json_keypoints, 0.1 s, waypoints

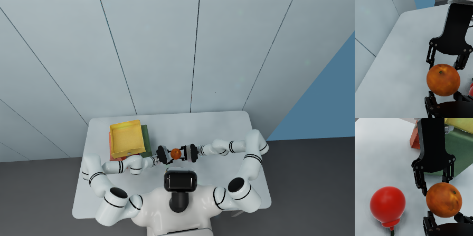R 352 -45 109, 25 61 -76, 95 -1 30, 48. L 342 24 111, 41 -51 -76, -91 -28 -31, 47. Camera -153 10 1371, 52 -3 -85, -8 -100 -1
{"right": {"points": [322.3, -117.5, 199.6, 319.6, -44.3, 98.7, 384.4, -45.0, 119.3]}, "left": {"points": [293.5, 85.3, 201.5, 312.0, 15.0, 100.4, 372.9, 33.4, 120.8]}}

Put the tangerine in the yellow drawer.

{"right": {"points": [323.6, -115.9, 265.9, 321.6, -42.9, 165.0, 385.3, -43.2, 185.7]}, "left": {"points": [294.2, 82.1, 266.5, 313.5, 11.2, 166.0, 374.2, 30.3, 186.3]}}
